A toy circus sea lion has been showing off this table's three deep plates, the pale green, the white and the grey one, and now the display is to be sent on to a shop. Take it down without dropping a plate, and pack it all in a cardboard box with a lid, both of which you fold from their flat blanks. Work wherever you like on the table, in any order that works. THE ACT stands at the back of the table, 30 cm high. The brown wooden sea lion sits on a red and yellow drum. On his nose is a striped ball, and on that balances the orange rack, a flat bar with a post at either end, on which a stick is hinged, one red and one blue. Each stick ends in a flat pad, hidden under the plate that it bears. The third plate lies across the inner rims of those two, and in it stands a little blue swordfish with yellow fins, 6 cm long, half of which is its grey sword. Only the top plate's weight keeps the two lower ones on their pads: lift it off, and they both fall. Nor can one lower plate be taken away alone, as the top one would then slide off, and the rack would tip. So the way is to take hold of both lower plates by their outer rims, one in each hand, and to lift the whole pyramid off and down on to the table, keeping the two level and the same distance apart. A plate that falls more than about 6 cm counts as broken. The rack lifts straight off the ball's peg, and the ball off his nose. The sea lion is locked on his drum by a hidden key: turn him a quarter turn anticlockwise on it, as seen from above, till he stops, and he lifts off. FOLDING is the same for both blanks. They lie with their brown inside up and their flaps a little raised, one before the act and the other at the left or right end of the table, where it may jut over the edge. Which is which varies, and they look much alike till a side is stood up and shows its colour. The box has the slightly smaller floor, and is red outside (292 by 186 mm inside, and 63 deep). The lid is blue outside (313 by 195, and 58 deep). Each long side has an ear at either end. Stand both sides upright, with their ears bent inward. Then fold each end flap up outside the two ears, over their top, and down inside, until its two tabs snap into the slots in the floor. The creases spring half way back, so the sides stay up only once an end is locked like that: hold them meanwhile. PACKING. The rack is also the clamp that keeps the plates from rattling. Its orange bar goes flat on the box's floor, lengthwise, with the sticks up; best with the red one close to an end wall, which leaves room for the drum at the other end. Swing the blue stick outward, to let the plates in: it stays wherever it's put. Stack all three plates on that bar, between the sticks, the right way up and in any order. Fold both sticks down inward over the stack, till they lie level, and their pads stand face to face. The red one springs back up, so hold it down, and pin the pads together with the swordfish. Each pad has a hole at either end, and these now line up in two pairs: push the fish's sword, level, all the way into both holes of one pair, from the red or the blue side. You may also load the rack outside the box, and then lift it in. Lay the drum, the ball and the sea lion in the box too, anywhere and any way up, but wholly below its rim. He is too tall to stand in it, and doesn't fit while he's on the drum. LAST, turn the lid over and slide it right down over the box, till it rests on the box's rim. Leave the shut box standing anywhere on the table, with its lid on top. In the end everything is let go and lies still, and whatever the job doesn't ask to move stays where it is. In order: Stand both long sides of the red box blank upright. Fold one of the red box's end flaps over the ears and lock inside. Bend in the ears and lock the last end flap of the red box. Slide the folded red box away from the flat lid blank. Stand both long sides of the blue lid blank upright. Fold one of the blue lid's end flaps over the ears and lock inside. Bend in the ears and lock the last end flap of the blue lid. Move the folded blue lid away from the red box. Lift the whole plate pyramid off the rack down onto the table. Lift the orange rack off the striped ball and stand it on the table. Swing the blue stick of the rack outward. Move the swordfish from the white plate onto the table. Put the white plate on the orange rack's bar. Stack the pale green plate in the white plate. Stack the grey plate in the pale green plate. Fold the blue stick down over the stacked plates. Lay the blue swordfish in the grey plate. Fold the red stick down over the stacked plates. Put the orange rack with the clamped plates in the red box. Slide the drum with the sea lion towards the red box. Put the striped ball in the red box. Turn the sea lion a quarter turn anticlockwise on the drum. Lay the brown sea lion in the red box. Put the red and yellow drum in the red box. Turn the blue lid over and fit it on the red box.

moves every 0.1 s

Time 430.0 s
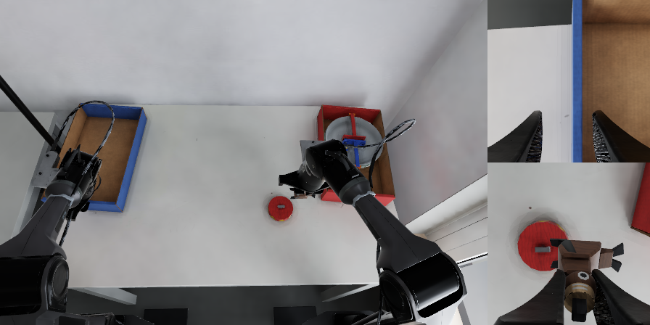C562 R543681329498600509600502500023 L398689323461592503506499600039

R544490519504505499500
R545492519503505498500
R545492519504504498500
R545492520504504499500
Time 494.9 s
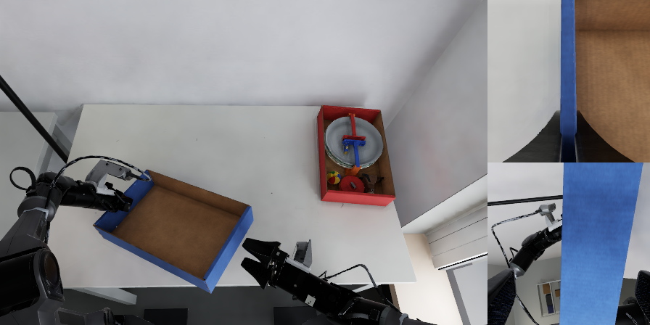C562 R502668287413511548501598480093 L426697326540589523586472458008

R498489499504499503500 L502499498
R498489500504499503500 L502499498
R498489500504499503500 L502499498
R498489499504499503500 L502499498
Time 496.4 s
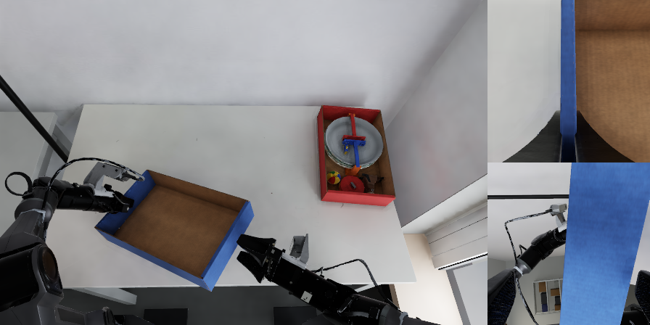C562 R500663288413509548503599488093 L427697326546585525585466459008

R497491503504500498500 L503509501500501492492
R498494502 L503507502501501491492
R499495502 L504506502502501490492
R499496502 L504505502502501489492
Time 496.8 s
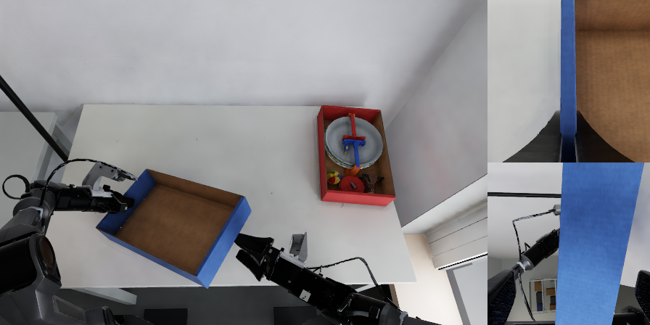C562 R499662288413510548506599490093 L427699327552581527582460459008

R498496502 L505504500501502491492
R498497502 L505502499500502494492
R498497502 L506501498500502496492
R497497502 L506500497499502497492
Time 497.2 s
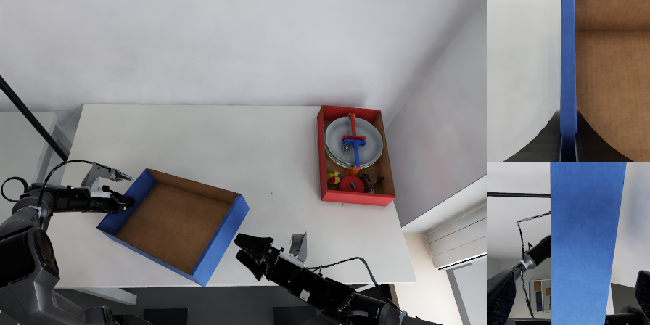C562 R499662289413510548506599490093 L426700328556578528580457459008

R498496502 L505500497499502497492
R498496502 L505500497499502497492
R498495502 L505500497499502497492
R498495502 L505500497499502497492
R498495501 L505500497499502497492
R498495501 L505500497499502497492
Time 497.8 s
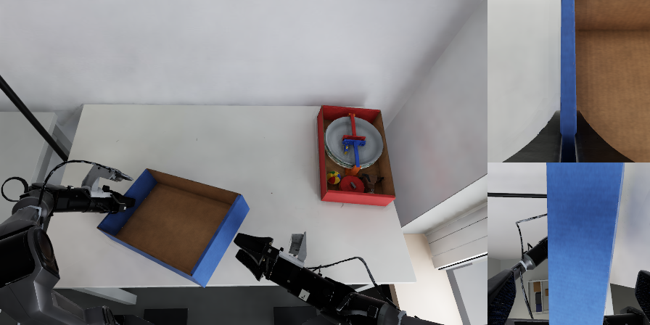C562 R499663289413510548506599490093 L427701327557578527580456458009

R498495501 L504500498
R498495502 L503500499
R498495502
R499496501
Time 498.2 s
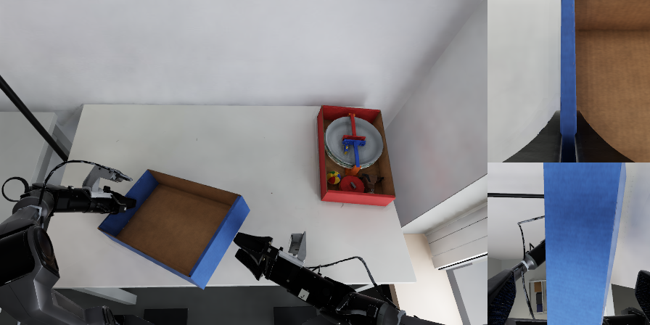C562 R498662289413509548506599491093 L428701327558577526579455458009

R499497501
R499497501
R499497501
R499497501
R499497501
R499497500
R500498500
hold
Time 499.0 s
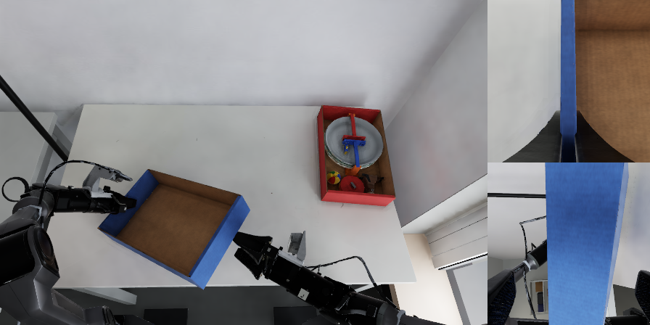C562 R498662289413509548505599491093 L428701327559577526578455458009

hold
R496502502498500497500
R493504504496500494500
R490507505494500491500
R490510505494501489500
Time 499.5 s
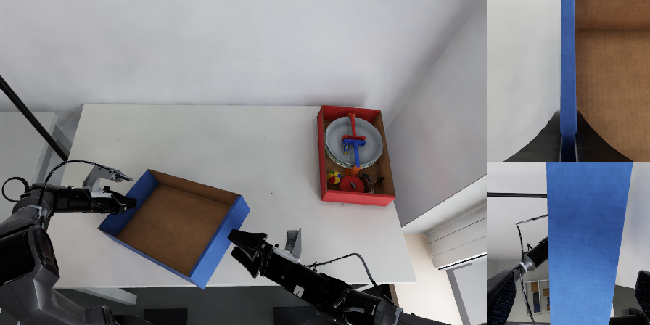C562 R495661290413514548509599488093 L428701327559577526578455458008

R488508506496501492500
R488506506498500496500
R491505504
R492503502
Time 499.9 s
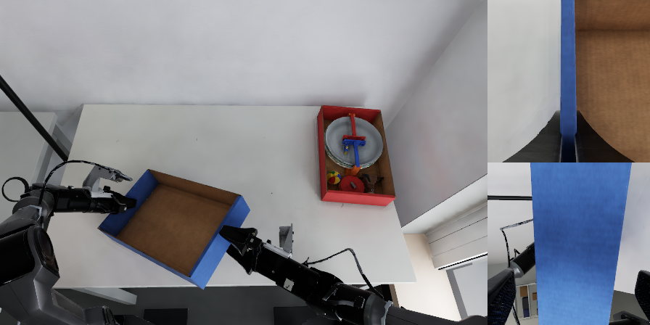C562 R492664292414520548515598486093 L428701327559577526578455458008

R492500502
R492499504
R493499503
R493498503
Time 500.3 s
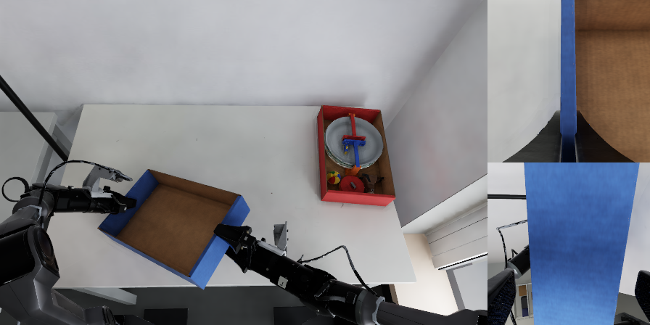C562 R489664294414520548515598486093 L428701327559577526578455458008

R493498503
R496498502
R498497501
R500497500
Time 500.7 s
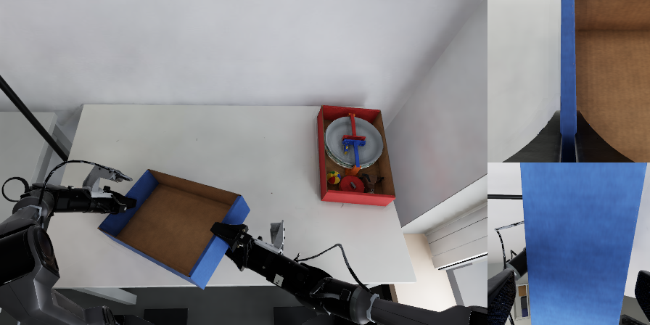C562 R488665294414520547515598485093 L428701327559577526578455458008

R500497500
R501497500
R501497500
R501497500
R501496500
R501497500
R501497500
R501497500
R501497500
R501497500
R501497500500500501494
R501497500500500501494
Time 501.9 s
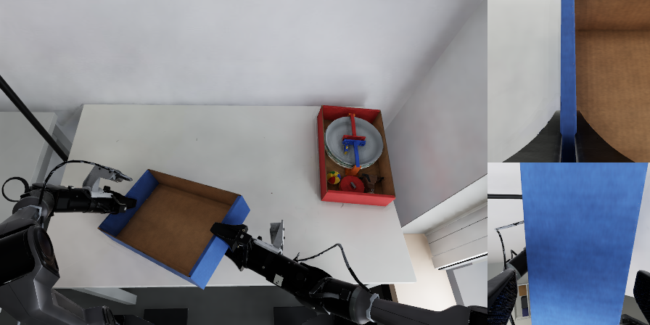C562 R488665294414520547515598485089 L428701327559577526578455458008

R501497500501500501488
R501497500501500501488
R501497500501500501488
R501498500500500500488
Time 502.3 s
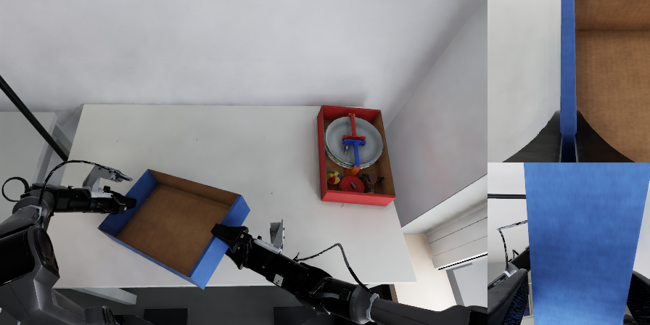C562 R488664294414519547514598486072 L428701327559577526578455458008

R501499499500500500488
R501499499500500500488
R501499499500500500488
R501498500500500500494
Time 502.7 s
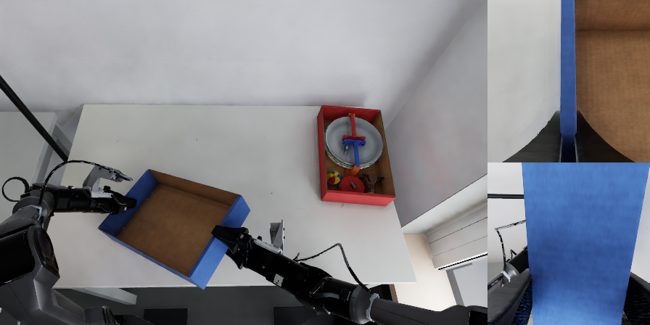C562 R488665294414520547515598485066 L428701327559577526578455458009

R501497500501500501494
R501497500501500501494
R501497500501500501504
R501497500
R501496500
R501496500
R501497500
R501497500
R501497500
R501497500
R501497500
R501497500
R501497500
R501497500
R501497500 L500500500500500500537
R501497500 L500500500500500500537
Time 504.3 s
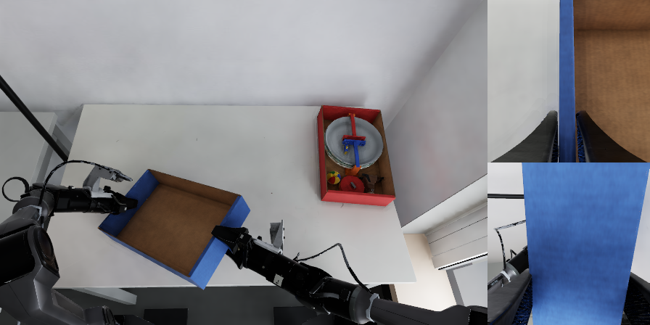C562 R488665294414520547515598485066 L428700327559576526578454457027

R501497500 L499500500500500500527
R501498500 L499500501500499501508
L499500501
R501498499
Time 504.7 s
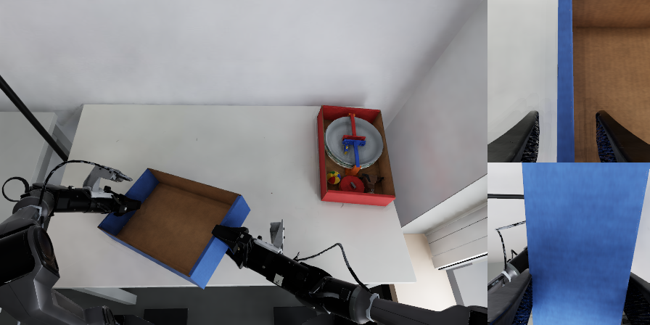C562 R488664295414520547515598486066 L428700327559576526578454458044

hold
L490488501502500502500
L481476502503500504500
L483477502503501504500
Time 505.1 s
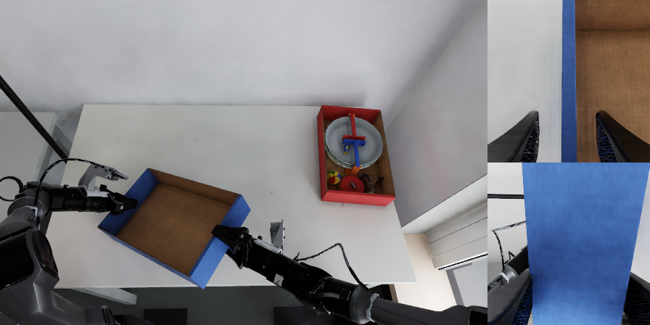C562 R488664294414520547515598486066 L426697327558577527579455458044

L483477502503499504500
L484477501502498504500
L481474501503497505500
L480472502503496506500
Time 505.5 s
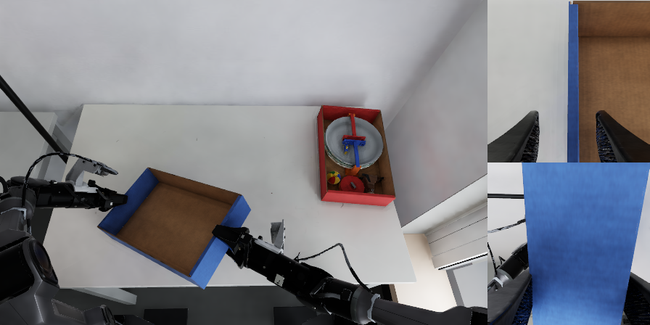C562 R488664294414519547515598486066 L421690327555578529581458458044

L472476504505489505500
L465480506507483504500
L459482507509478503500
L456482507510477503500
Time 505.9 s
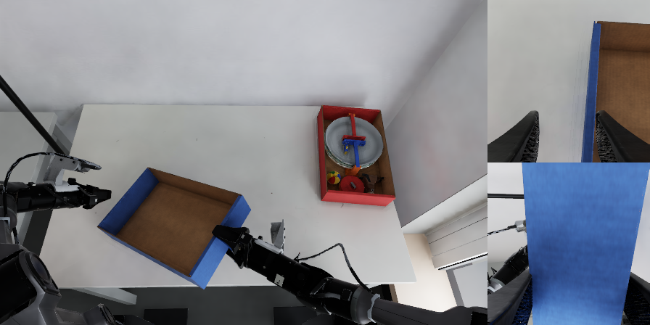C562 R488664294414519547515598486066 L412683327548577542587463469044

R503489502504501503500 L454482506511475504500
R507478505508502506500 L452482504511475504500
R510472507511503508500 L452481502511475505500
R511472508511503508500 L454482500510477505500
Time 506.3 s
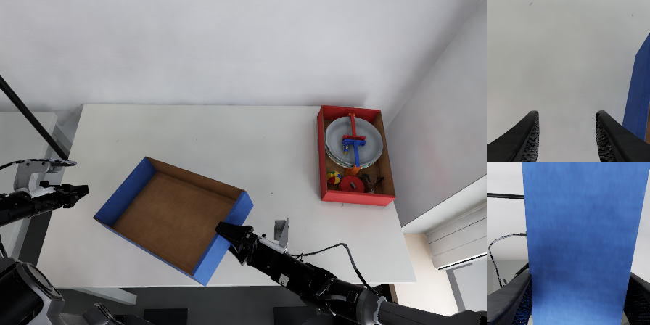C562 R489659295414512549510599492066 L401678327536574557593466486044

R509480507508503506500 L463486501507482505500
R507486506506502504500 L468489500506484504500
R506490504505502502500 L471490499505485504500
R505491504505502502500 L471490499505486504500
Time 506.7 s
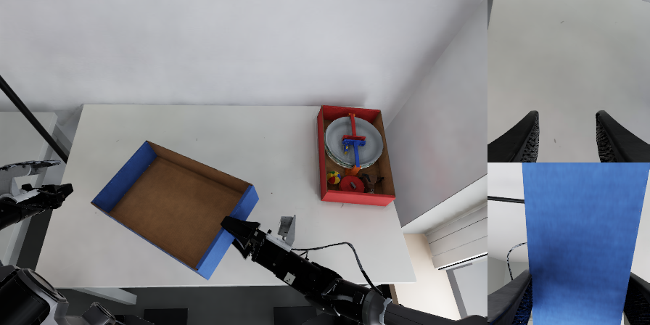C562 R492653297415503552504600500066 L392675325524571567595469499044

R504491504505501501500 L473491499505487504500
R504493504504501501500 L476492500505489504500
R503494504 L480493501504490503500
R501496502 L481494501503491503500
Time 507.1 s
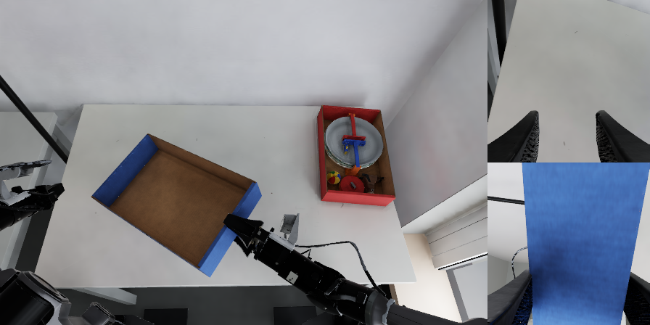C562 R493651298415501553503600503066 L388673324518569570595470505044

R501498502 L481494500503491504500
L480494500503491504500
L480494500503491504500
L482495500503492503500
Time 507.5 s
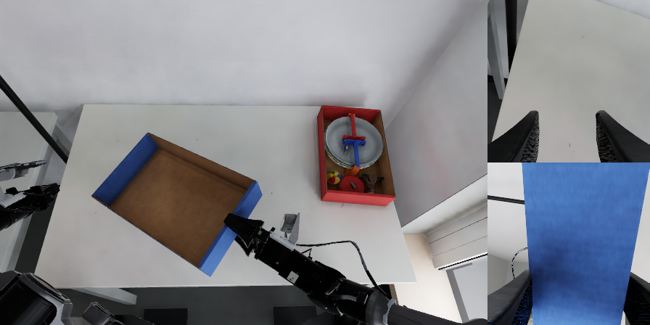C562 R493651298415500553503600504066 L386672323515568572595470509044

L484496501502493503500
L486497502502494503500
L487497502502495503500
L487497502502495503500
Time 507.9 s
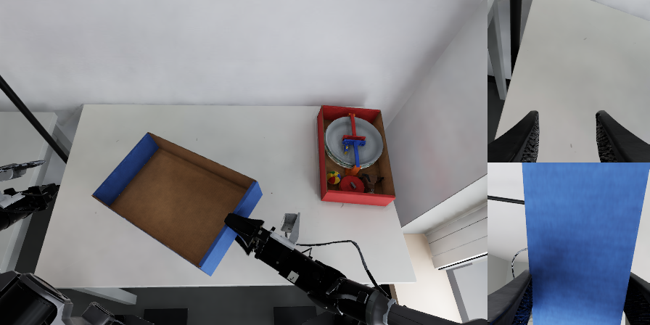C562 R494651298415500553503600504066 L385671323514568572595470510044

L488497502502495503500
L488498503501495503500
L488498503501495503500
L488497503501495503500
L488497503502495503500
L488497502502495503500
L488498502501496503500
L488498502501495503500
L488497503501495503500
R498488504502501504500 L488497502501496503500
R497476509504502507500 L488497502501496503500
R496467513506503509500 L488497503501496504500
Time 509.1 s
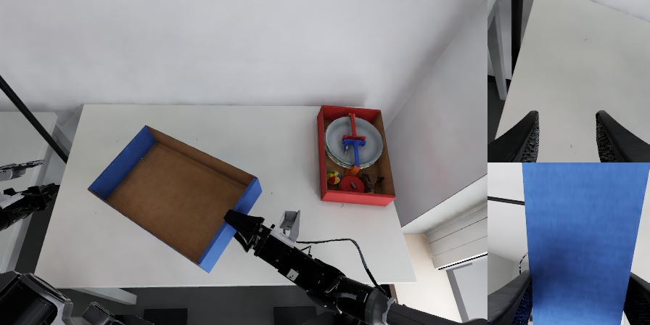C562 R493647299416495554499600507066 L385671323513567573595470510044

R497463515506504510500 L488497503502496504500
R499454518508505512500 L488497503502496503500
R501444521510506514500 L488497502501496503500
R505435523512507516500 L488497502501495503500
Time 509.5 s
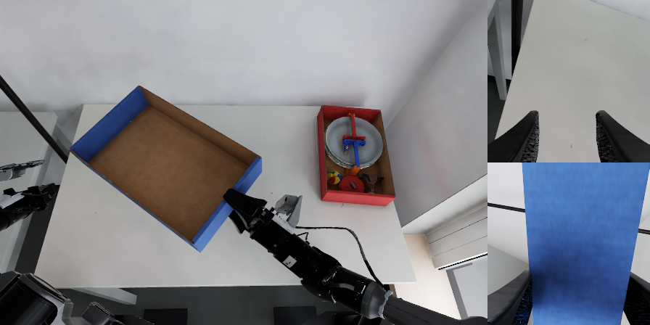C562 R492631305420478556485597517066 L385671323513567573595470510044

R509432522513507516500 L488497503501495503500
R512432520514507516500 L488497503501496503500
R514434519514507515500 L488497502501496504500
R516435518515507514500 L488497502502496504500
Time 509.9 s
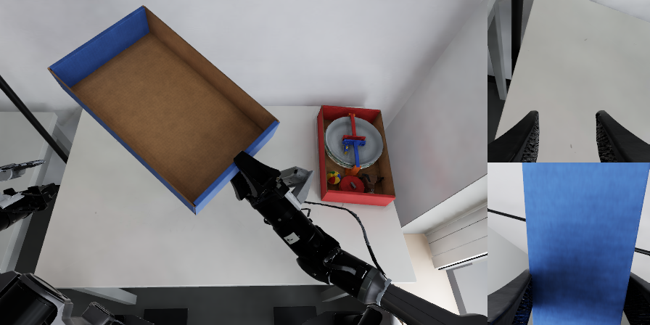C562 R496608313432455557469589533065 L385671323514567573595470510044

R517435517515508513500 L488497503502496504500
R520437516514508513500 L488498503501496503500
R521438516514509512500 L488498502501496503500
R524440516515510511500 L488497502501495503500
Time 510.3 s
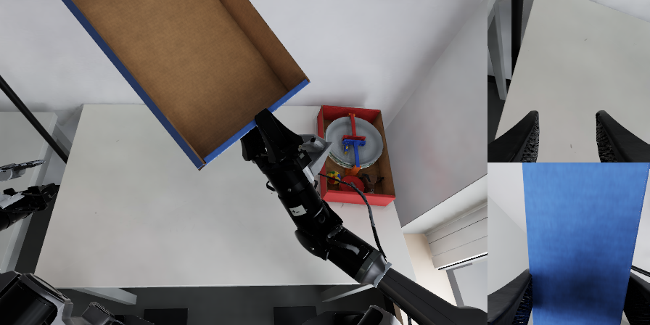C562 R502586319446435553459575551065 L385671323513567573595470510044

R525441516515511510500 L488497503501495503500
R527444515515511509500 L488497503501496503500
R527446514514512509500 L488497502502496504500
R528449513514512508500 L488497502502496504500
